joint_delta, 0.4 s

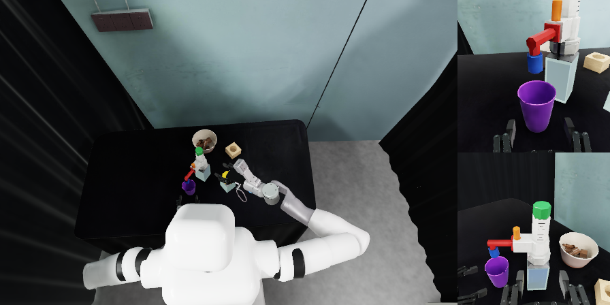R joints 33 64 -58 -122 56 8 0, 414 -28 218, 56 76 -33, 81 -58 6, 50. L joints -7 45 76 -110 -26 -19 66, 339 133 66, 97 -2 -24, -2 -100 1, 71. Camera -96 -48 1296, 49 -1 -87, -1 -100 1

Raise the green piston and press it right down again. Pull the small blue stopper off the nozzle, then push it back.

R638351516697526530730499 L477701462429425438237467
